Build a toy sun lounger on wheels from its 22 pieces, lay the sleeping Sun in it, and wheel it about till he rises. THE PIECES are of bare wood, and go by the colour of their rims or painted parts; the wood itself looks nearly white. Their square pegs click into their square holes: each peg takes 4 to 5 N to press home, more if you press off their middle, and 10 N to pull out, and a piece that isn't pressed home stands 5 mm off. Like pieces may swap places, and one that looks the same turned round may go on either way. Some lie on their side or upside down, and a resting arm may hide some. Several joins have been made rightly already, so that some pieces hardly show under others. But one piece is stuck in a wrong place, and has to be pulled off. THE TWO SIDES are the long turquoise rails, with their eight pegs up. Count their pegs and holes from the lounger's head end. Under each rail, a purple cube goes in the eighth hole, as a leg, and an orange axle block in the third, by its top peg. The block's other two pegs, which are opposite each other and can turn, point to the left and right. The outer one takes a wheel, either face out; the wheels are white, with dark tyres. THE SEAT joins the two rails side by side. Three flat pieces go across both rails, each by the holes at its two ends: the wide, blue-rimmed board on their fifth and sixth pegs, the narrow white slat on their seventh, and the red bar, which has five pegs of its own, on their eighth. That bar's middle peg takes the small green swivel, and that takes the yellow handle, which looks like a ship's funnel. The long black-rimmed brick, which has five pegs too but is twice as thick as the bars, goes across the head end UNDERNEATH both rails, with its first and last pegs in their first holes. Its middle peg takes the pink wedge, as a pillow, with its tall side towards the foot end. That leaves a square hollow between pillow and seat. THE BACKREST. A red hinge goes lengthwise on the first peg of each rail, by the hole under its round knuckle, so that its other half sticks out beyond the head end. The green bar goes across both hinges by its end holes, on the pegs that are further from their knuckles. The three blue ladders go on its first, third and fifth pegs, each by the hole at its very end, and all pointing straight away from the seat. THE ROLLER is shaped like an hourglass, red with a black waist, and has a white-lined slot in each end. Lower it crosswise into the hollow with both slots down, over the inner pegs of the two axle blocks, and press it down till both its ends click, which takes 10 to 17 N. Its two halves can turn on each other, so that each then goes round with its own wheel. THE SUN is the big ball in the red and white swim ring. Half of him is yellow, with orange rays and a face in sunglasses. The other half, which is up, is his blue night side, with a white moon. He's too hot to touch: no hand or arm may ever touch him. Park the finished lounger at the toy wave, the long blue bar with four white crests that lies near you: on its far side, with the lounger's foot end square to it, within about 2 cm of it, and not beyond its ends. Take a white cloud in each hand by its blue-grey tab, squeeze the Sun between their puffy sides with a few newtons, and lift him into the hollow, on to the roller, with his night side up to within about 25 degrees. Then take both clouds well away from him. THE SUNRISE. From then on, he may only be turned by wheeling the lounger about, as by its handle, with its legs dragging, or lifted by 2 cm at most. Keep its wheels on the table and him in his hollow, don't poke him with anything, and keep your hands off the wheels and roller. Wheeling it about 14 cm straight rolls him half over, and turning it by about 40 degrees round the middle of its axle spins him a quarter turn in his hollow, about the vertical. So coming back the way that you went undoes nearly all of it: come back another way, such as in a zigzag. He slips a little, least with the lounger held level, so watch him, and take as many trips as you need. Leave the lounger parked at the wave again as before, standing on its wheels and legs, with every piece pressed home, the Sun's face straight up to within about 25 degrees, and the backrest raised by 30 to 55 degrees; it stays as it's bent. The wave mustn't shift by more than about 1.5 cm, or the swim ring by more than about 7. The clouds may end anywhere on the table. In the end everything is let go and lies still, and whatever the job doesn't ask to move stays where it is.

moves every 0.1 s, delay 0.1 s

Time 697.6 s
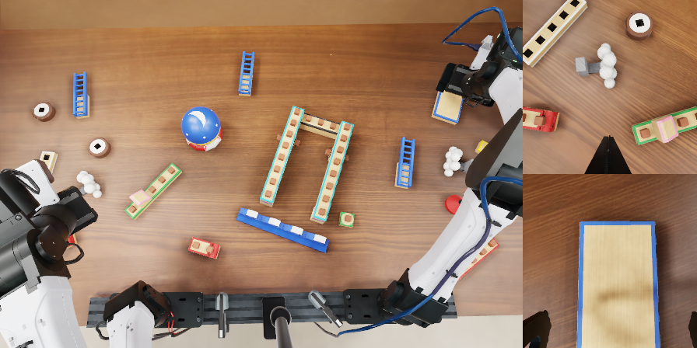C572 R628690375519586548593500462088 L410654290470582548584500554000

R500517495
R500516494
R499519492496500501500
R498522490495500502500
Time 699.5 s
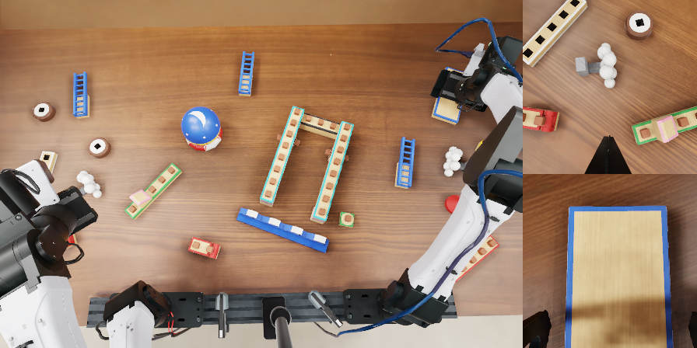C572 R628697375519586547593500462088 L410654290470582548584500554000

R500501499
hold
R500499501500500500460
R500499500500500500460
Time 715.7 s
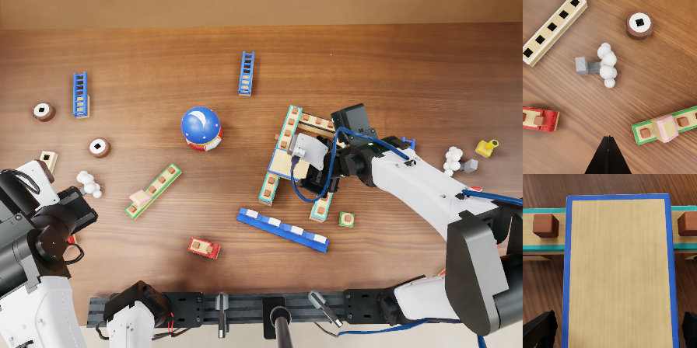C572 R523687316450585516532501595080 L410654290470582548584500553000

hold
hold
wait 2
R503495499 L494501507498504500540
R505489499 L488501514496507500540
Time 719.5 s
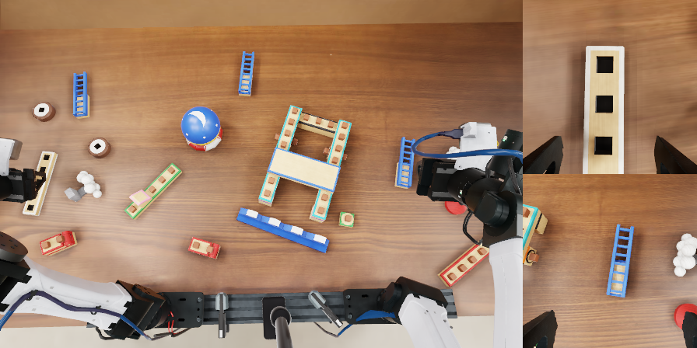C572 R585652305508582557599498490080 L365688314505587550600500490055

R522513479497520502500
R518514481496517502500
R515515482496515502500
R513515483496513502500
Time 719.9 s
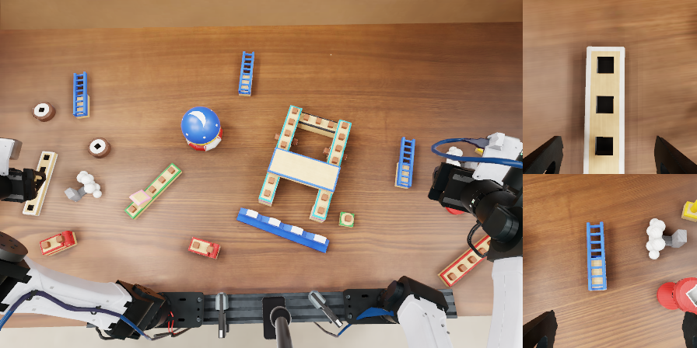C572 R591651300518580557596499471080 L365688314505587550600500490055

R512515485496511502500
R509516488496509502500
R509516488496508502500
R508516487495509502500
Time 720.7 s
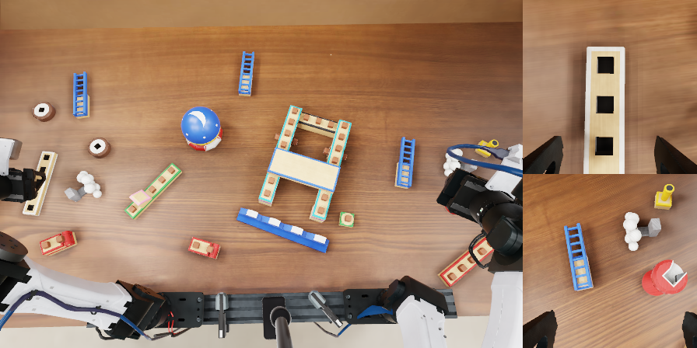C572 R595649296526579556590500457080 L365688314505587550600500490055

R505516494495504501500
R504516494495503502500
R504516495495503502500
R503513496496502501500
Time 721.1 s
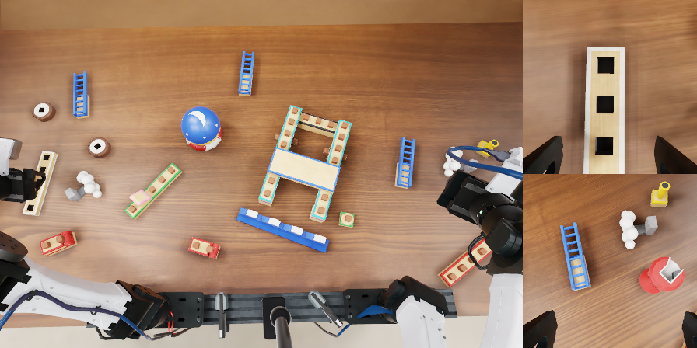C572 R596651295527580554589500455080 L365688314505587550600500490055

R501510498497501501500
R501505499
hold
hold
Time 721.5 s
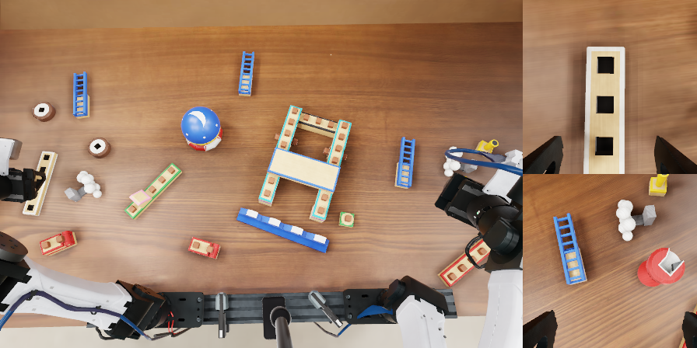C572 R596653294527582551589500454080 L365688314505587550600500490055

hold
L501506511500500499500
L501511519
L502513521499500498500
L507516514498501497500
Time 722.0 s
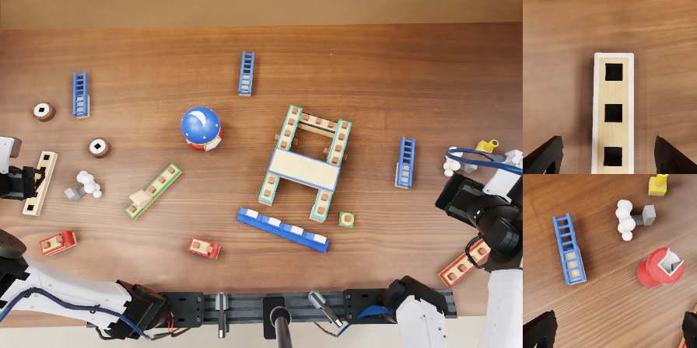C572 R596653294527582551589500454080 L364690317504586550600501490055

L506515507
L504515503
L506512501
L509514499498500497500
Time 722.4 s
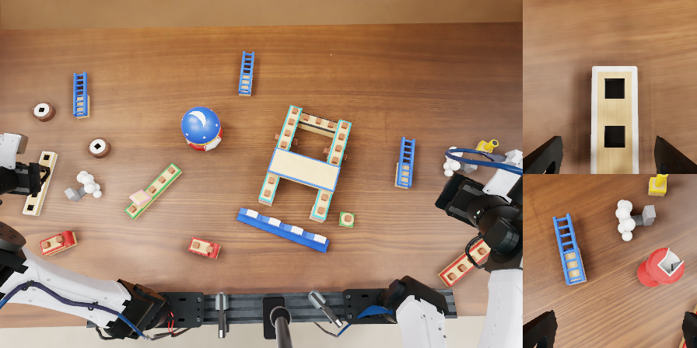C572 R596653294527581551589500454080 L363693319504586550599501489055

L510516499498500496500
L511519498497500496500
L512518498497500496500
L510513499498500497500
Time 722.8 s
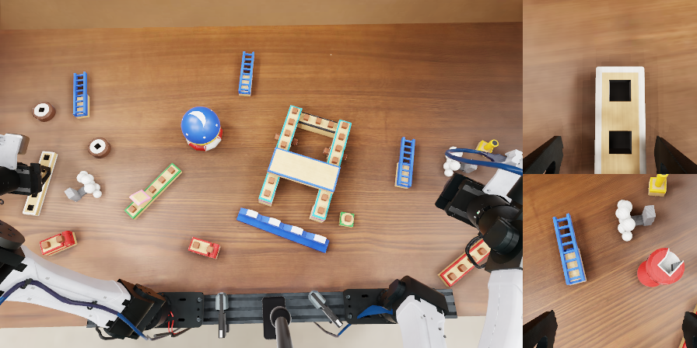C572 R596653294527581551589500454080 L363695320504586551599502489055

L508510500499500498500
L508509500
L510510499498500497500
L511510498498500496500
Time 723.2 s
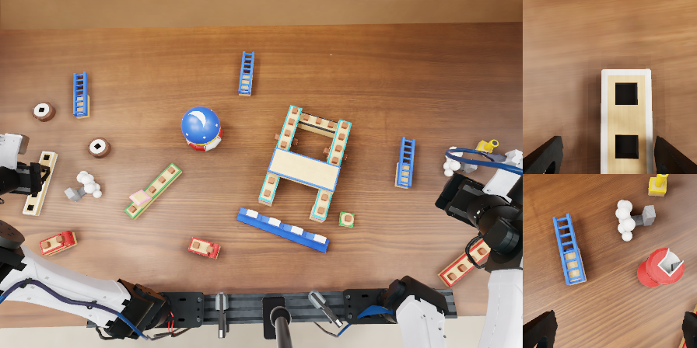C572 R596653294527581551589500454080 L362695320503586551599503489055

L511510498498500496500
L511510498498500496500
L511510498498500496500
L510509498498500497500
L507505499
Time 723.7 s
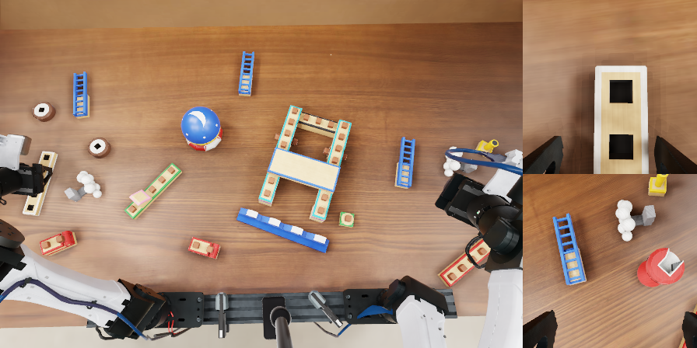C572 R596653294527581551589500454080 L363696320504586551599502489055

L504502500
hold
L500500500500500500460
L500500500500500500460
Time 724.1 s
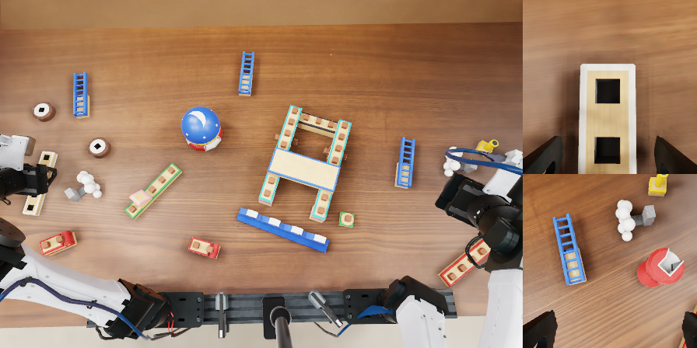C572 R596653294527581551589500454080 L365697320505587550599500489045

L500500500500500500466
L500500500500500500470
L500500500500500500469
L500500500500500500469
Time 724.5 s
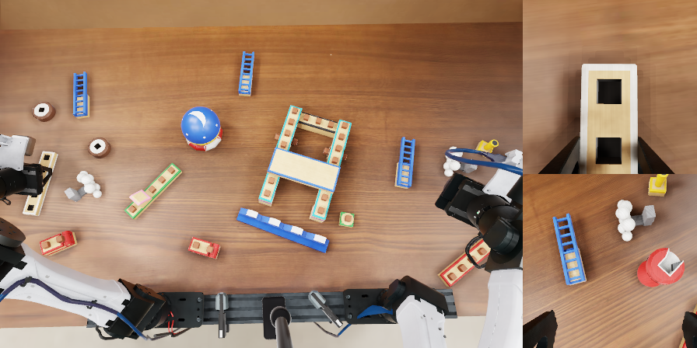C572 R596653294527581551589500454080 L365697320505587550599500490031

L500495500
L500490500
L500482500
L499473501
L497467502
L493461505503500504490
L489463508504500506490
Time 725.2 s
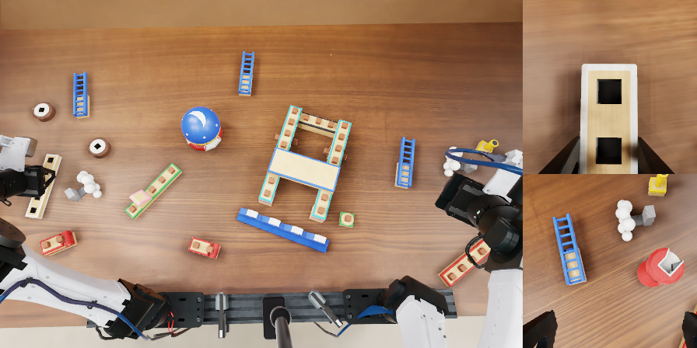C572 R596653294527581551589500454080 L368697318511588546599493490031

L487465510505500508490
L487469509505500507490
L489472507504500507490
L488472507504500507490
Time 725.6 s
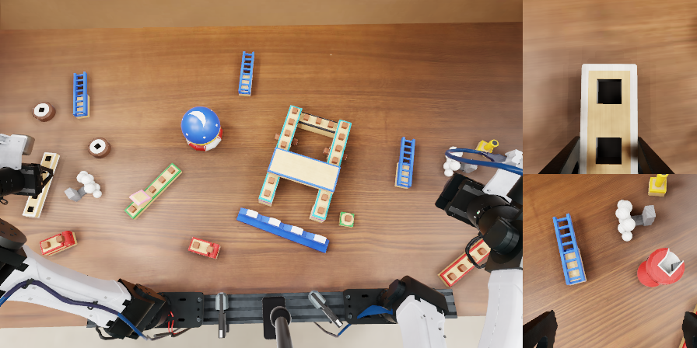C572 R596653294527581551589500454080 L368694318510588546599494489031

L488473507505500507490
L490476507504500506490
L494485504503500503490
L498495502
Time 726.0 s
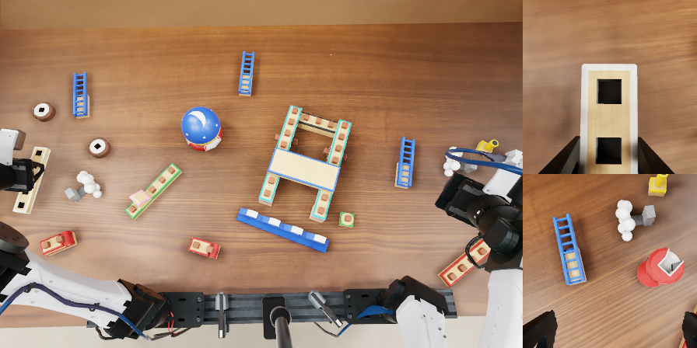C572 R596653294527581551589500454080 L365688320505587549599500490031

hold
L501502499
L501502499
L501502500
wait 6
R495499507502495500500 L510497509501498497490
R490497513504490500500 L519492517503496494490
R485497517505486500500 L530487525504495491490
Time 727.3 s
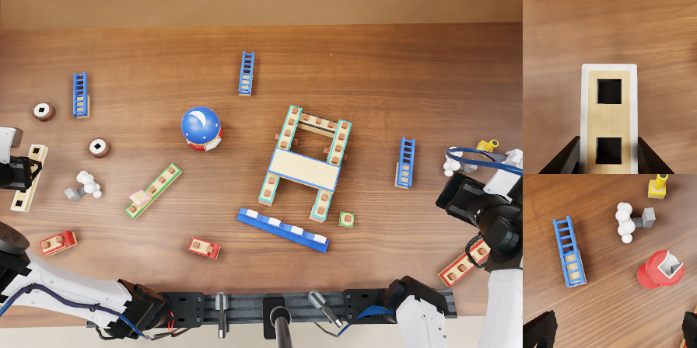C572 R596653295527580553589500454080 L366687321506586550600499490031

R481497519505483500500 L535483528505493489490
R478497521505481500500 L536480527506492489490
R482499514503485500500 L526486516504493491490
R481498513503485500500 L527489513503493490490
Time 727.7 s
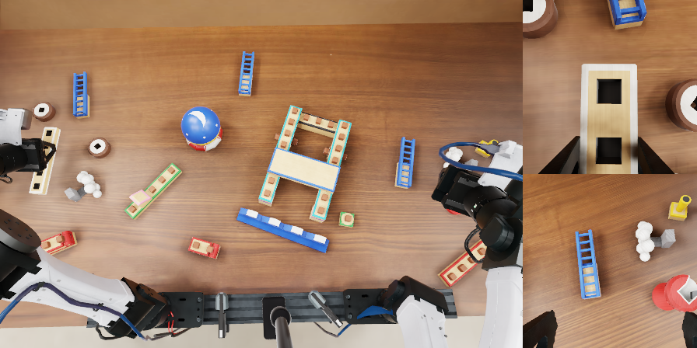C572 R593651300521577561594502465080 L375682331511583555599491494031

R479496515505483500500 L531489514503493488490
R477495518506481499500 L538486518503492487490
R481498512504485500500 L530488514503494490490
R480498511503485500500 L530488512502494489490
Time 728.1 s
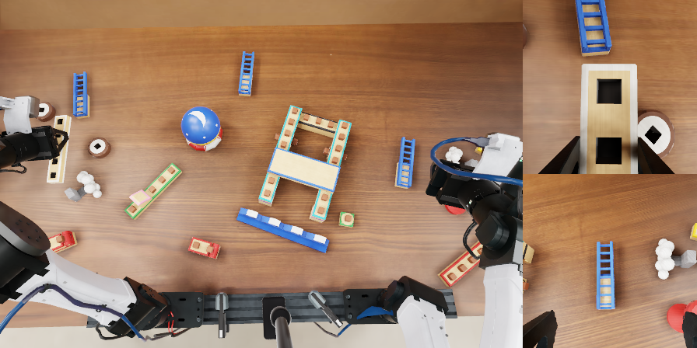C572 R589650305513573567597503478080 L384678336516580558598481500031

R478496512505484499500 L533488511502494488490
R475494515506481499500 L539486513502494486490
R480496510504485500500 L531489510501495489490
R479496509504485499500 L531488508501495489490
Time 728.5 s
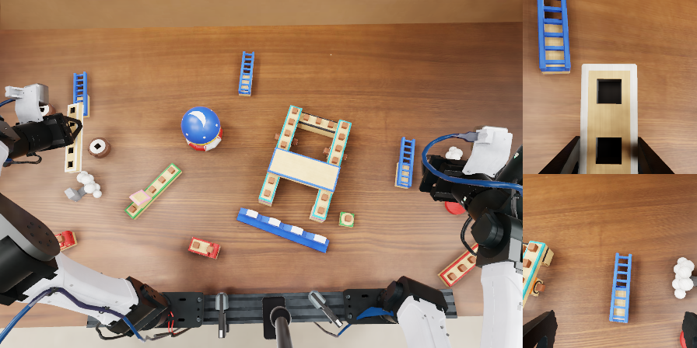C572 R585649309505569572599503490080 L394674341522576561595470503031

R476494510506483499500 L534489507500494487490
R473493512507481499500 L542486509500495485490
R479496508505485499500 L532489506501496489490
R478496507505485499500 L531490505500496488490
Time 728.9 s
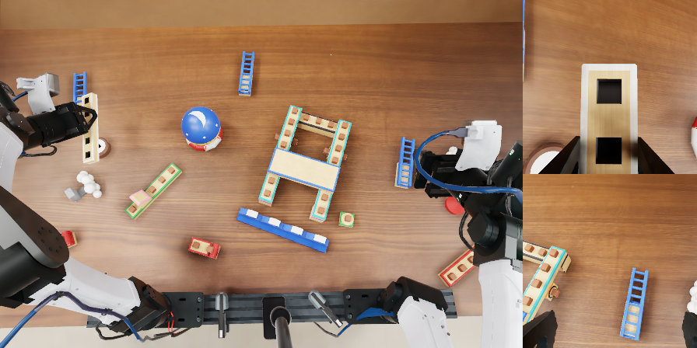C572 R580647312497565576600502503080 L404670345528573562591459507031

R476495507505484499500 L534490503499495487490
R472493509506481498500 L542487505498496485490
R478495506505485499500 L533490502499497488490
R477494505505485499500 L532489501498496487490
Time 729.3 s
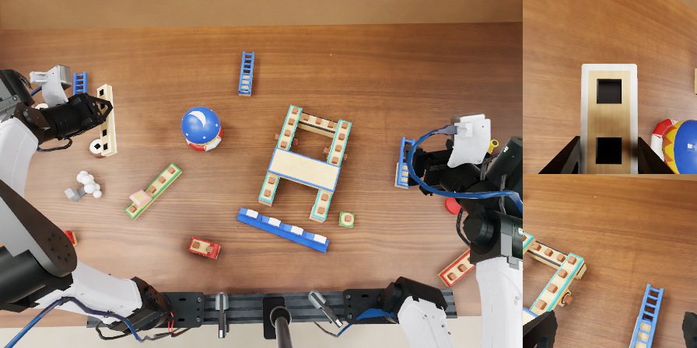C572 R575645315488560579599500515080 L414666348535569563585449509031

R475493504506484499500 L535490499497496486490
R472492506508481498500 L543488500497497484490
R478495503506485499500 L533491499498498488490
R477496502505485499500 L532491497497497487490
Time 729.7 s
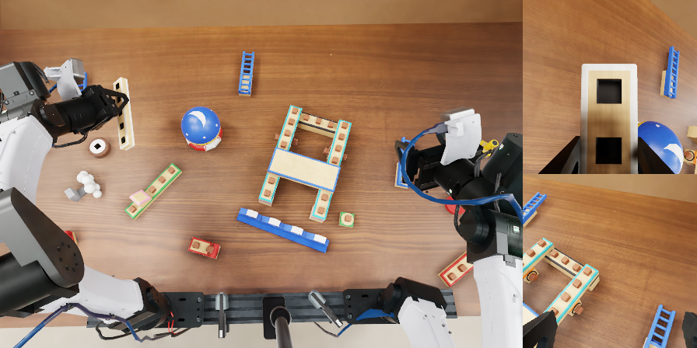C572 R569643318478555581596497528080 L427661350543564563577437512031

R474494502506484498500 L534491495496497486490
R471491503508482498500 L543488495495498484490
R470491501508481498500 L546486493494498483490
R470492500508481498500 L546486492493498483490
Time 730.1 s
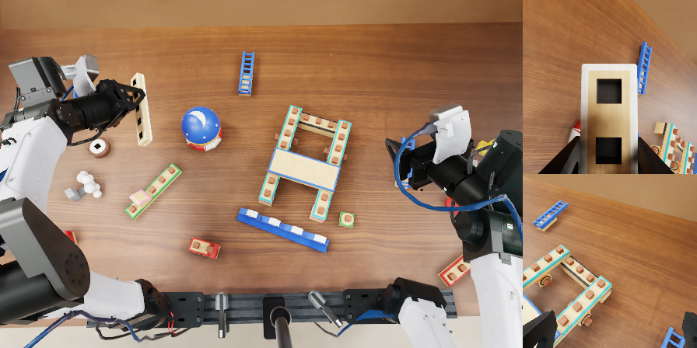C572 R564640319470550581592493538080 L436658349550561562569429515031

R470492499509480498500 L544488490492498483490
R470492498509480498500 L543488489491498482490
R469492496509480498500 L543489487490499482490
R470492496509481498500 L541490486490499483490
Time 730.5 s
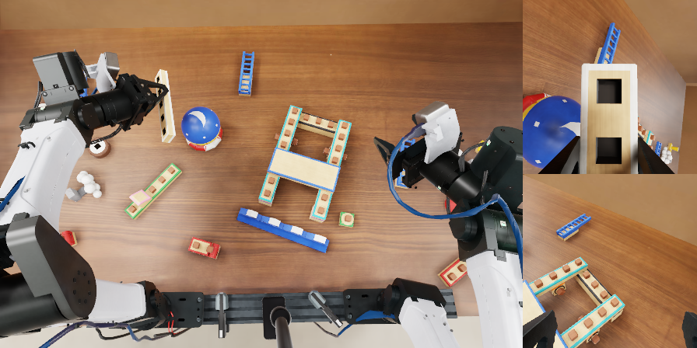C572 R557638320458543580585487552080 L451653348559556558556420520031

R470492494510481498500 L540489484490500484490
R470492493510480498500 L540489482489500484490
R471492492509481498500 L538490482489500485490
R471491491510481498500 L538490480488501484490
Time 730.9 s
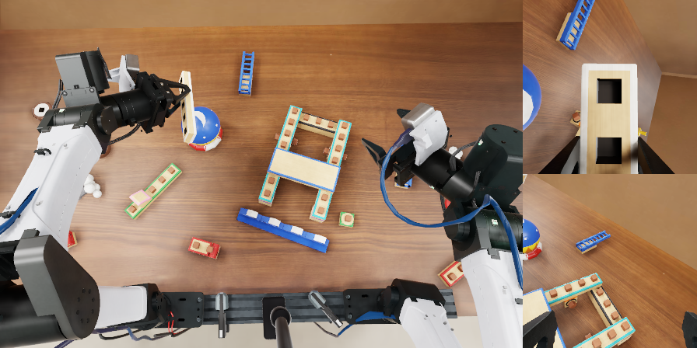C572 R550635320446536576575480563080 L464648344568550553543414526031

R470491490510480498500 L538491478486501484490
R472493490509481498500 L534493479486501486490
R472492488510481498500 L535492477486502486490
R472491487512481498500 L535491475486502486490
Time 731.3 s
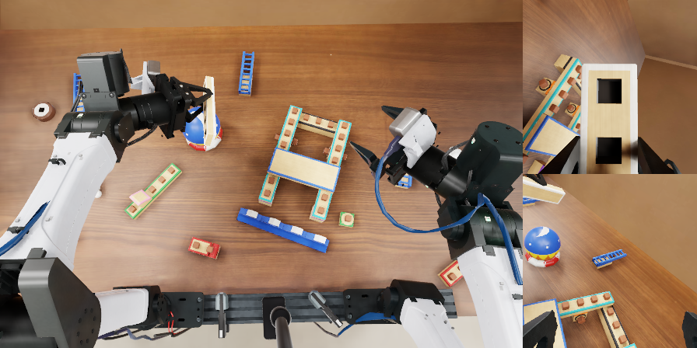C572 R543632319435530570564472571080 L476643339577545546531412535031

R474493487510482498500 L531493476486502488490
R474493485510482498500 L531493474484503488490
R473492484512481499500 L531493472484503488490
R476492485511482499500 L528495473485503489490
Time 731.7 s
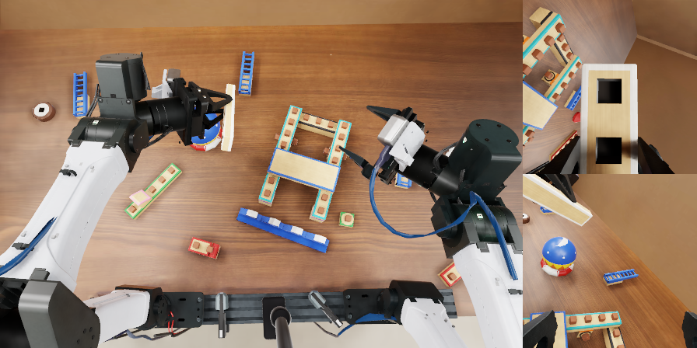C572 R537630317426524563552463577080 L486639332584540538522413545031

R476494482510482499500 L527494471484503489490
R475493481512481499500 L527494470482504489490
R477494482511483499500 L524497472483504491490
R476494479511481499476 L524496471483504492490
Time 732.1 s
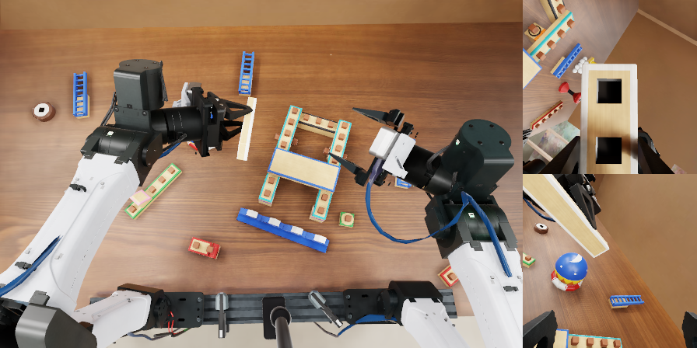C572 R531627314417518553540453579080 L496635324589535528515418556031

R476494478512480499476 L523496471483504492490
R481495481511484499489 L517498476486503494490
R481496479511483499500 L513500479487503495490
R481495477512483500500 L510503482489502496490
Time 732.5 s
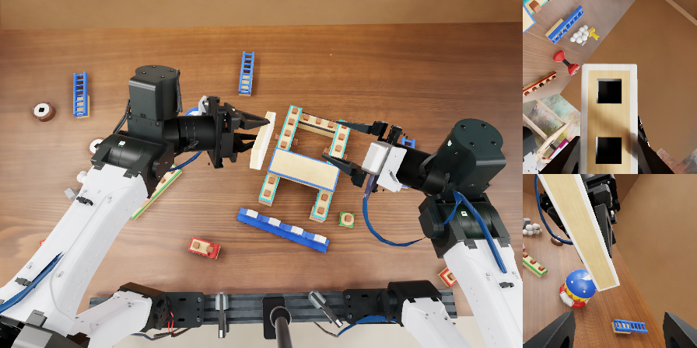C572 R525625310410513542528444578056 L503632316593531519511425565031

R483496479511484500500 L509504484491502497490
R484498481508486500500 L505505489494501499490
R485499484507488500500 L502505494496500500490
R486499485507489500500 L501506496
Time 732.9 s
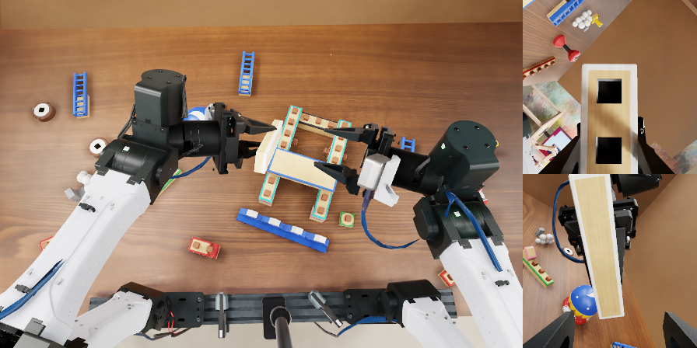C572 R521623305406509531518436574056 L505631313594529515510430570031

R488500487505491500500 L501507496
R488500490503493500500 L500507496
R488501492503494500500 L500506496
R488501494502495500500 L500505497
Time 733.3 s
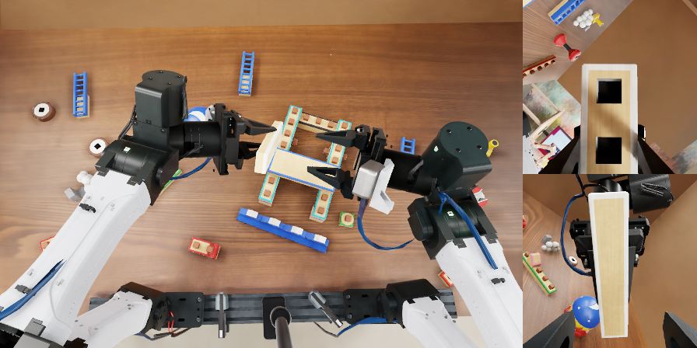C572 R517622303404507525514432572056 L505631312594529515510431571031

R489502495501496499500 L500504498
R492502497 L500503500
R495501498
R497500499
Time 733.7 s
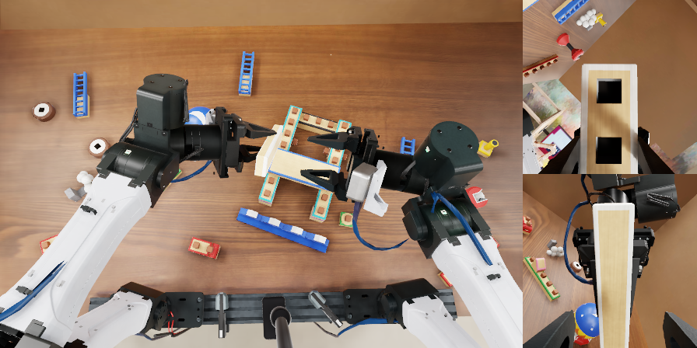C572 R515623302403507522511431572056 L505632311594530514511431572031

R497499498
R497499498
R497499498
R498498499
R499498500
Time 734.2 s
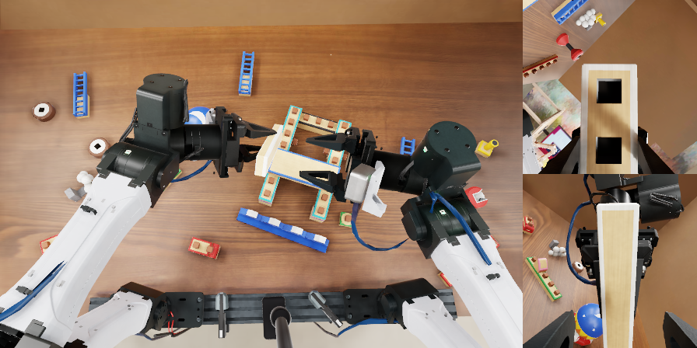C572 R514623301403508521510431572056 L505632312594530514511431572031

R499497500
R499497500
R500497500
R500497500
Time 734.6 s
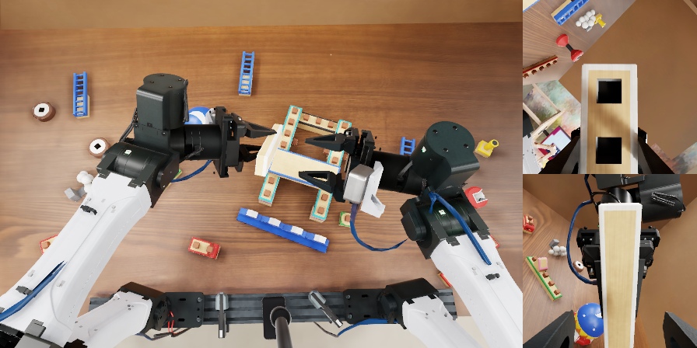C572 R514624301403508521510431572056 L505632312594530515511431572031

R500497500
R500497500
R495499503500500501500
R491501505499500501500
R488502506
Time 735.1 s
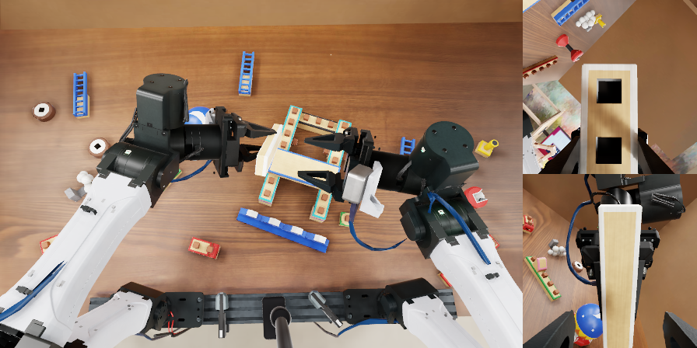C572 R513623301402508520509430571056 L505632312594530515511431572031

R488502506497501501500
R488497506
R487495507499502502500
R491495506
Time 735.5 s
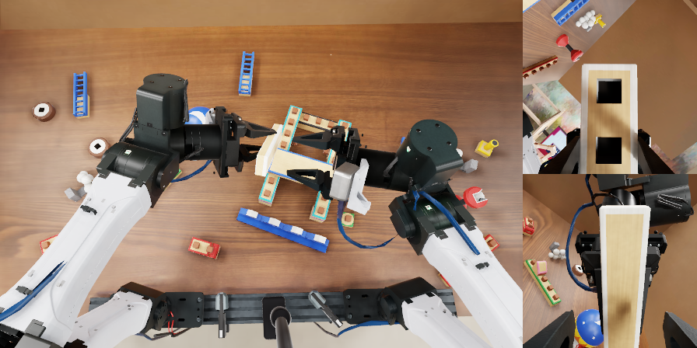C572 R509624302402507519509430571056 L505632312594530515511431572031

R492498505
R492499505
R492499505
R492498505
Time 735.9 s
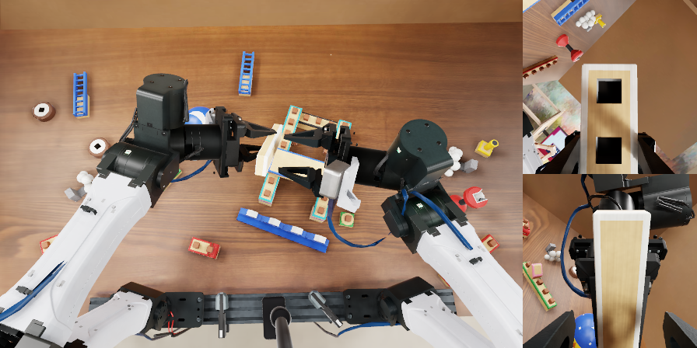C572 R506624303402507520509430571056 L505632312594530515511431572031

R492498504
R492497504
R494498503499501501500
R496499501
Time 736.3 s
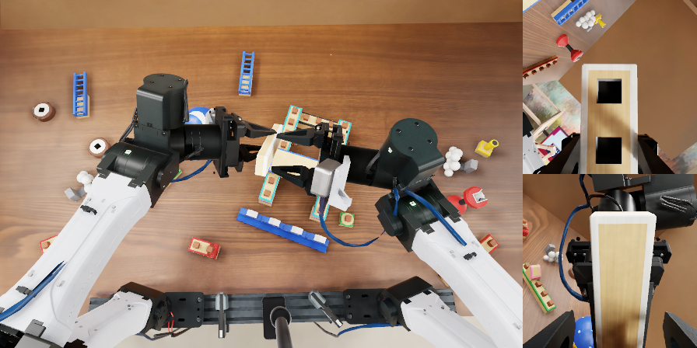C572 R503624304402507520509430571056 L505632312594530515511431572031

R498499501
R499499501
hold
hold
